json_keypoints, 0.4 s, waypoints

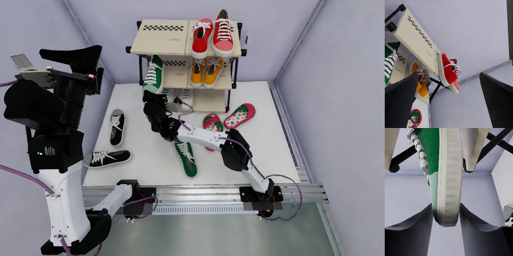R 390 221 290, 99 16 -4, -4 -4 -100, 37. L 266 275 568, 98 0 20, -18 -44 88, 87. Camera -113 16 849, 50 1 -86, -1 -100 -1
{"right": {"points": [272.1, 201.1, 294.9, 391.4, 222.0, 318.1, 389.4, 219.6, 261.6]}, "left": {"points": [148.0, 275.5, 544.5, 256.0, 251.9, 615.6, 275.2, 299.1, 521.2]}}

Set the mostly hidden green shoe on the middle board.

{"right": {"points": [331.9, 202.4, 280.8, 450.0, 224.9, 287.3, 449.5, 224.6, 267.3]}, "left": {"points": [148.0, 275.3, 544.5, 256.0, 251.8, 615.9, 275.2, 299.3, 520.9]}}
